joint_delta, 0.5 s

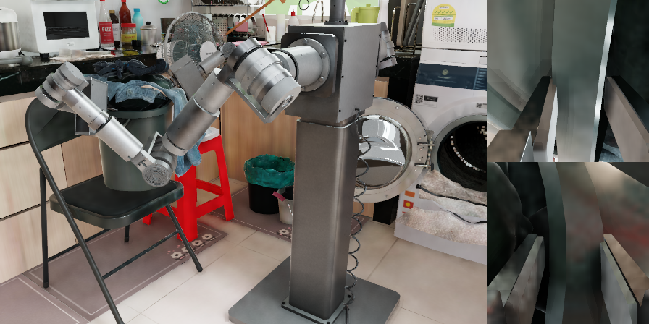R joints 158 -105 -115 -64 41 72 52, 587 148 758, 46 72 -52, 6 -60 -79, 24. L joints -128 -78 56 -103 -76 123 -49, 505 431 762, 36 -86 -35, 18 -31 93, 22. Camera -548 1217 1064, 55 -76 -34, -81 -59 0

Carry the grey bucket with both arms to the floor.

R478495492448486525530494 L530518485461452504468493
